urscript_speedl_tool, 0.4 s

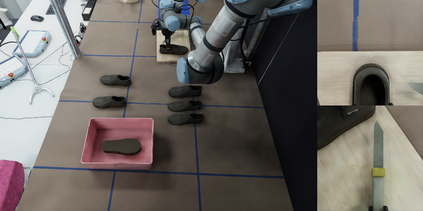R 97 980 1346, -13 97 -22, -87 0 50, 17. L 60 971 1162, 7 100 1, -1 -1 100, 47. Camera 1031, 0 82 57, 100 1 0

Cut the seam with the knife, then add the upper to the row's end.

speedl(in_tool([0.051, -0.011, 0.013, 0.00, 0.00, 0.00]), a=5) # right
rq_move(254) # right
speedl(in_tool([0.000, 0.000, 0.000, 0.00, 0.00, 0.00]), a=5) # left
rq_move(236) # left
